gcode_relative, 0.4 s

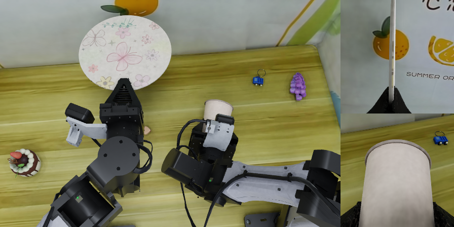R 251 -83 55, 86 -27 -43, -31 -95 -2, 62. L 268 115 289, 100 -3 -8, 8 -1 100, 3. Camera -10 52 834, 36 -3 -93, -8 -100 0

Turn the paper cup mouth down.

T1 G91 G1 X0.5 Y0.3 Z12.7 A5.2 B15.4 C0.8 S61.0
T2 G91 G1 X0.0 Y0.0 Z0.0 A0.0 B0.0 C0.0 S0.0
